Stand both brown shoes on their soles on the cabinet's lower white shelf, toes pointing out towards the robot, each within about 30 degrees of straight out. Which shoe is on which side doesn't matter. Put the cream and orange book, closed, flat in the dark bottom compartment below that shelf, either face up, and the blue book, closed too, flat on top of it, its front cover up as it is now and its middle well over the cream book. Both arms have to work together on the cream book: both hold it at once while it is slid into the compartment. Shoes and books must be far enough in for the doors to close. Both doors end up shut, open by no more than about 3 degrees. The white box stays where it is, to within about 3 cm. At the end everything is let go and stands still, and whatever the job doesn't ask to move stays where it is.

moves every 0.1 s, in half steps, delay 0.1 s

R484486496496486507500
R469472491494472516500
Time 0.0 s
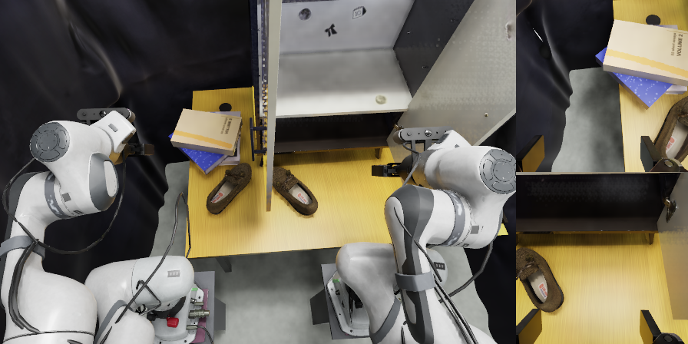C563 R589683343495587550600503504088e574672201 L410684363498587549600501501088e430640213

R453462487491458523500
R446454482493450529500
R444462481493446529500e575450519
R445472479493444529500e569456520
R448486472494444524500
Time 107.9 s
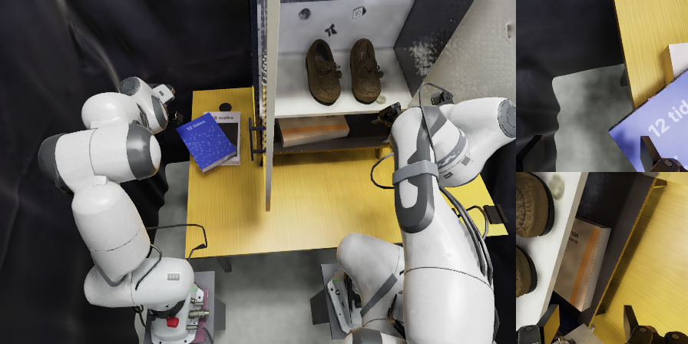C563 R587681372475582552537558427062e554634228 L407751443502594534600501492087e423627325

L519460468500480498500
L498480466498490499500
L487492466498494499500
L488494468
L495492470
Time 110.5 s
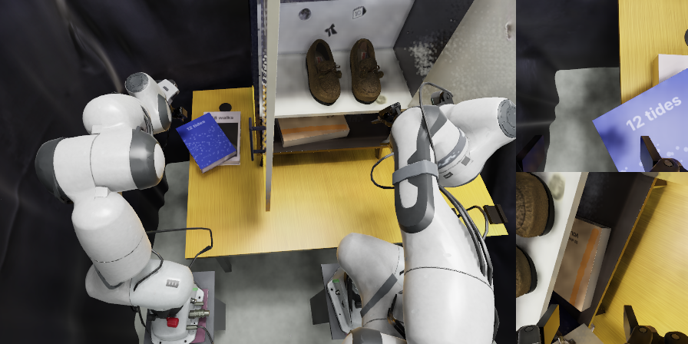C563 R587681372475582552537558427062e554634228 L411745439499594534600500504087e427623319

hold
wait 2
L511506526498492500500
L524510554498482499500
L533514574496474499500
L541524589496470499500
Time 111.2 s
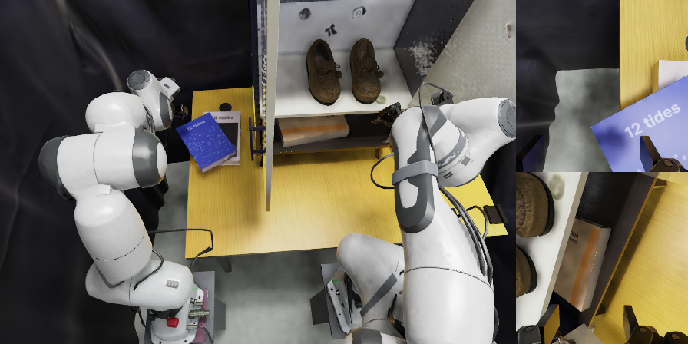C563 R587681372475582552537558427062e554634228 L413745442498594534600500507087e428625321

L542532593496468499500
L538536594496466499500
L530550587496468501500
L525560582496470501500
L521566575498472500500
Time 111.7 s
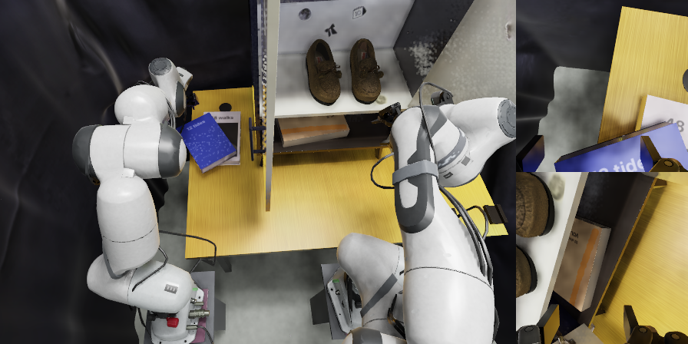C563 R587681372475582552537558427062e554634228 L421750456493595530597499524087e434634332

L512580557498478500500
L505590538500486502500
L499572523500490500500
L494566524502492500500
L493558531504494499500
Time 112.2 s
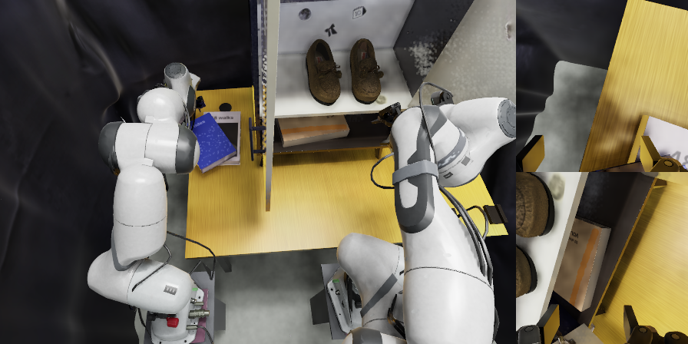C563 R587681372475582552537558427062e554634228 L423765463490596527595501532087e438646341

L510538514505496497500
L526524498505498497500
L545508483505498495500
L555498472505498495500
L561494462
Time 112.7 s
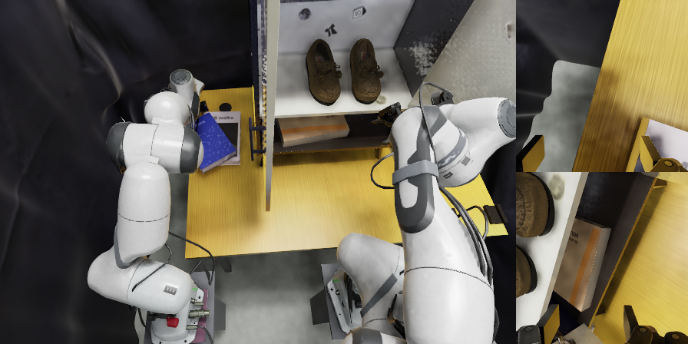C563 R587681372475582552537558427062e554634228 L426772464489596527595502531087e439651344

L565490453503498497500
L565490445
L563490439
L543490448
L522490457
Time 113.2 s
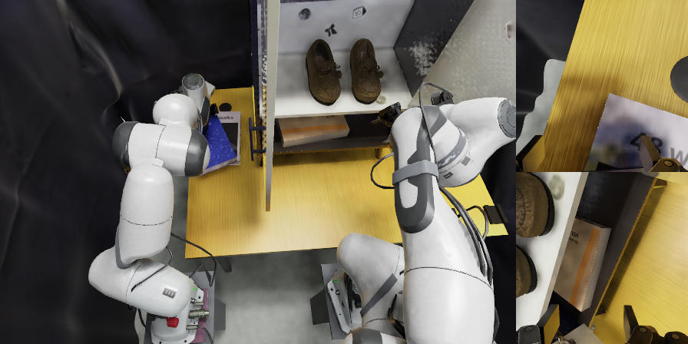C563 R587681372475582552537558427062e554634228 L437772460490595529595501530087e444649342

L503484472
L494478483
L494448483
L497420480
L498396443496510499500
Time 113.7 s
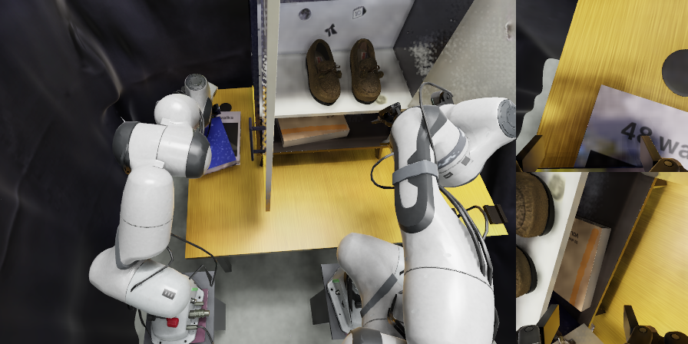C563 R587681372475582552537558427062e554634228 L439770459490595530596501530087e444646340

L500384401494524501500
L501384364491536504500e470370378
L504416375492528502500e476394397
L509420362493530504500
L510434366493530506500
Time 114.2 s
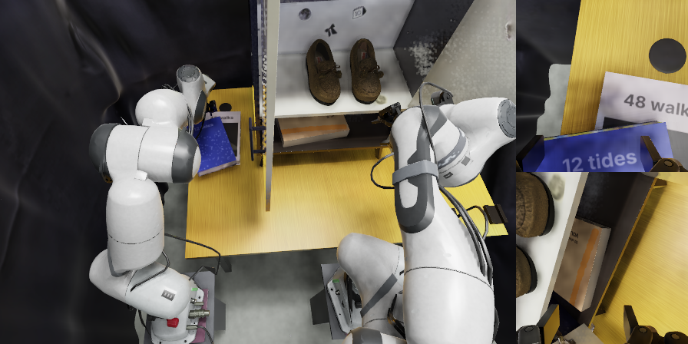C563 R587681372475582552537558427062e554634228 L438753450491595529599505515087e441633328

L507440364496532509500
L506440367496530509500
L506454393499522504500
L508458393501524506500
L508460391502528510500
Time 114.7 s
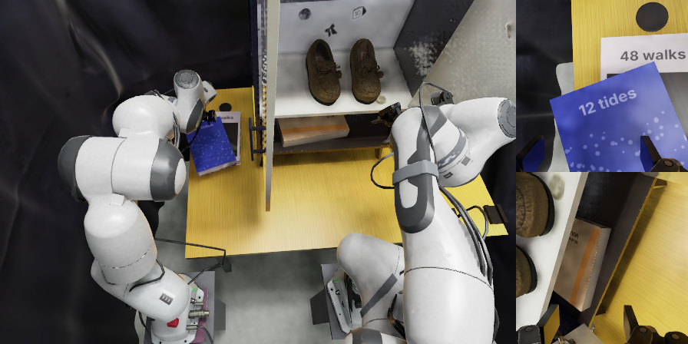C563 R587681372475582552537558427062e554634228 L439743433488595529599513497087e437621314

L510464392503530512500
L515464385505532513495
L520468380510534516495
L519476401509524510500
L523486402511526512500
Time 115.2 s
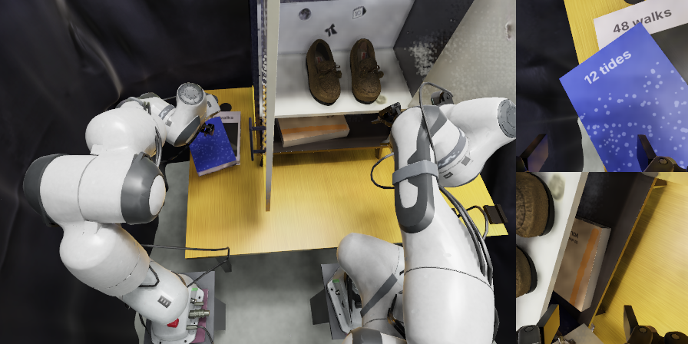C563 R587681372475582552537558427062e554634228 L438738419481592533594527478082e431615301

L526494405513528517500
L530504404516532523494
L539512402516534525494
L543520407516534525493
L537524410517534527500
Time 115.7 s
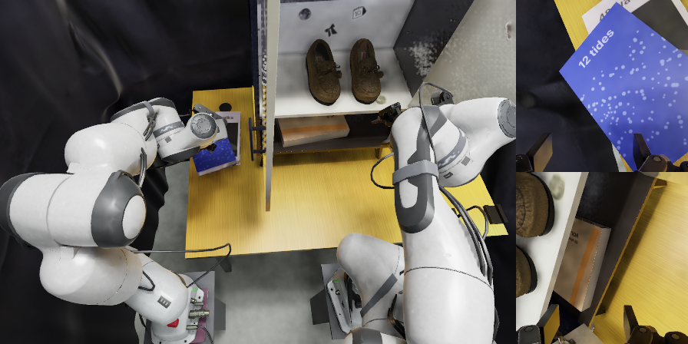C563 R587681372475582552537558427062e554634228 L440738406473585546581546463076e426612291

L529528419519532528495
L525532426522532530500
L524538430522532530495
L525542434521534528500
L528548439523534527500
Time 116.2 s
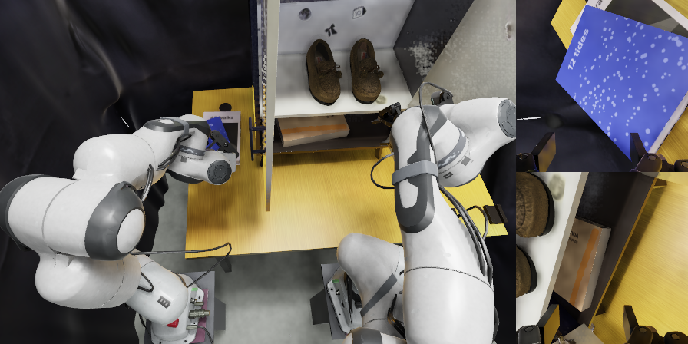C563 R587681372475582552537558427062e554634228 L444744396467571563558567455070e427612289

L527556444523536525500
L531568449523536525500
L532576453523536525500
L535584460522536523500
L537586466520534522500
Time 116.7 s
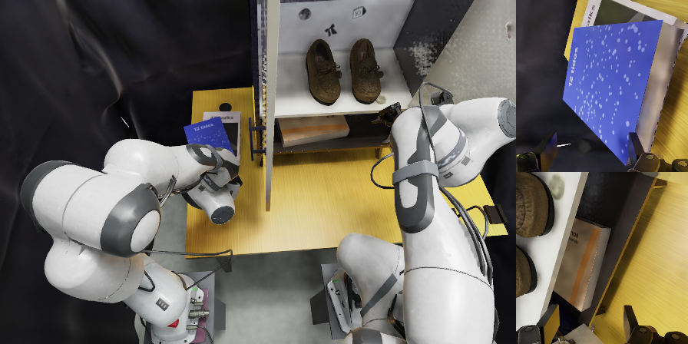C563 R587681372475582552537558427062e554634228 L447751391472552581533584458069e434613294

L530576472514526515500
L525570477511520512500
L522560482508514508500
L519552487508510506500
L519546487505508505500
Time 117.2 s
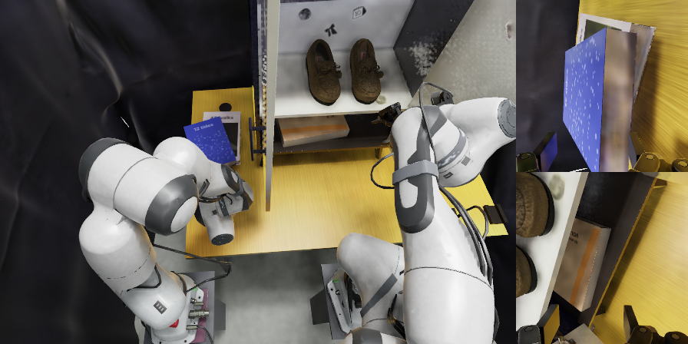C563 R587681372475582552537558427062e554634228 L451761390479538590517592465069e448620305

L517544487503508503500
L515540486502506501500
L513538484502506501500
L511536485502506501500
L510534483500506502500
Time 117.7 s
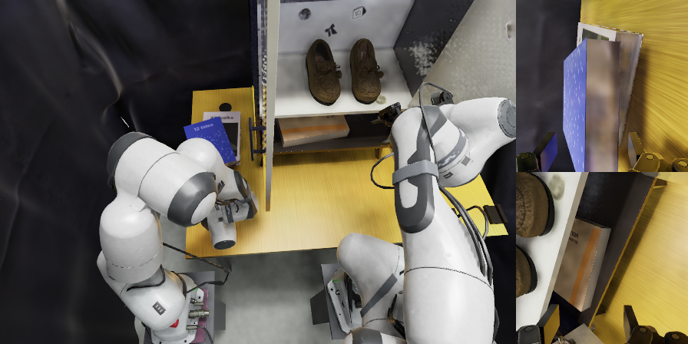C563 R587681372475582552537558427062e554634228 L454765391481532593512594469069e455625311

L508530482
L506524482
L503518481
L501514481
L501512479
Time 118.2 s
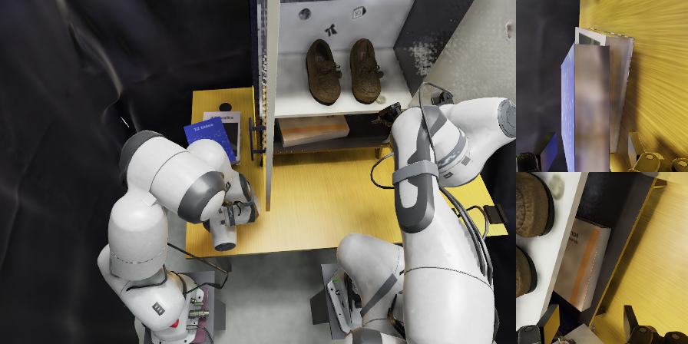C563 R587681372475582552537558427062e554634228 L455767391482531594510595471069e459628314

L501512479
L499512480
L498510482
L495506487
L496502493
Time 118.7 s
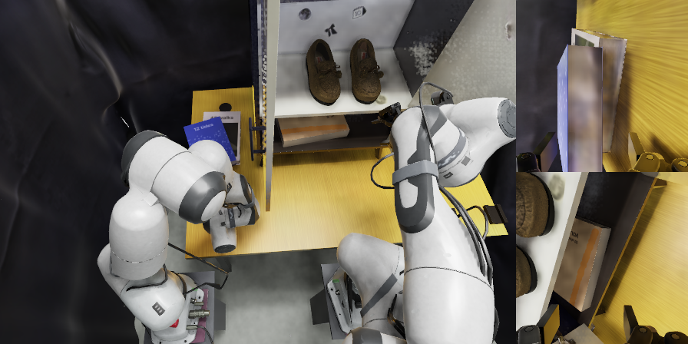C563 R587681372475582552537558427062e554634228 L455769389483532593511595469069e459629314

hold
hold
hold
hold
hold
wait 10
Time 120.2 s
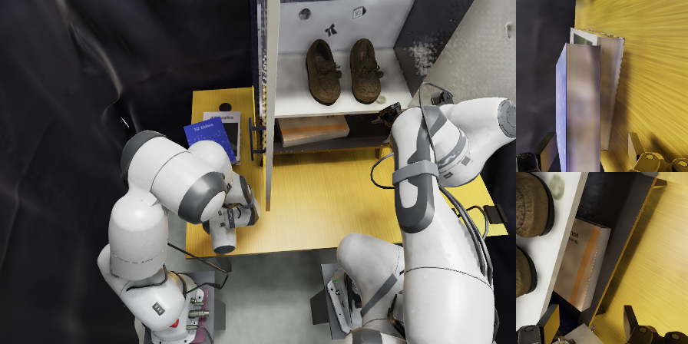C563 R587681372475582552537558427062e554634228 L455769389483533593511594469069e459628314

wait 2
L495506530
L494512559500502502500
L493512564
L484514576
L477520580
L477522574
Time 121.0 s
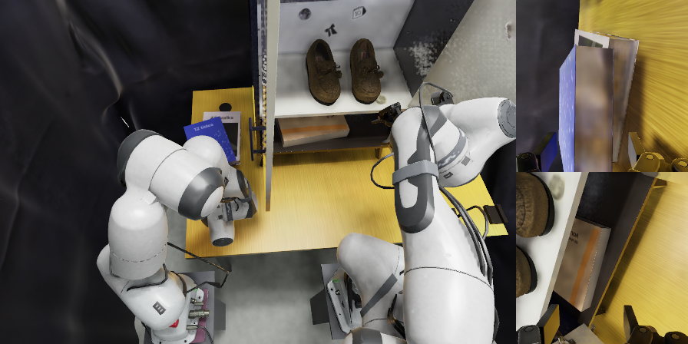C563 R587681372475582552537558427062e554634228 L454768396485532594512595470069e457628315

L478522567
L485524549
L491524537
L498524523
L498522515
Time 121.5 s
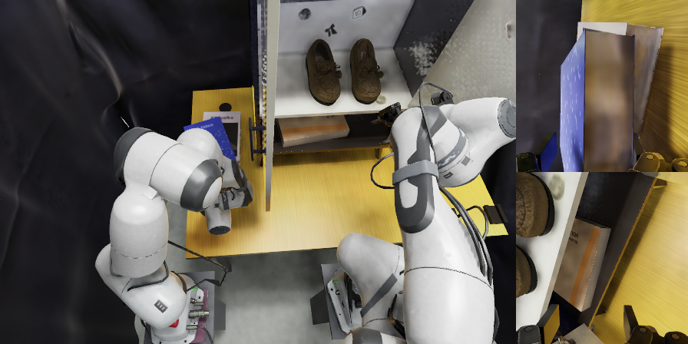C563 R587681372475582552537558427062e554634228 L451768405484532593512595470069e456630318

L499516513
L499512513
L498506515
L496500516
L496480516499500502490
L497460511499500502490
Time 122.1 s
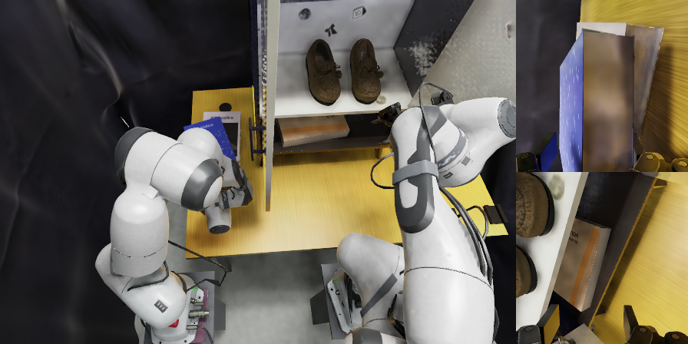C563 R587681372475582552537558427062e554634228 L451768405484532593511595469068e455630318

L497436513499500502492
L496412516
L492396518
L488390519
L487412514504500501460
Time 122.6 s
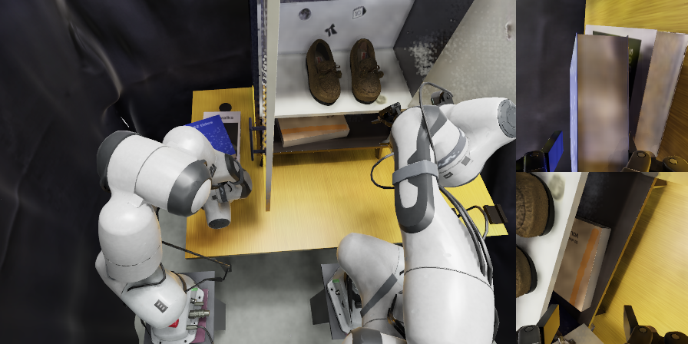C563 R587681372475582552537558427062e554634228 L452760407484534593511594467059e450624313

L488438509504500501460
L489464505503500503460
L491482504503500503460
L491488506503500503461
L492488508503500503461
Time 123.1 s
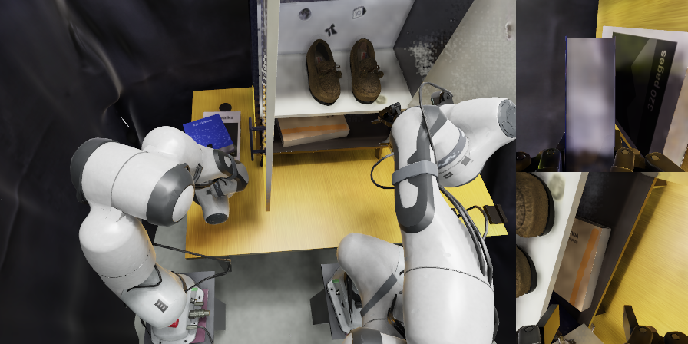C563 R587681372475582552537558427062e554634228 L452752408484534593512594467039e444619307

L492488508503500503461
L492488508
L494488508
L497488505
L499490504
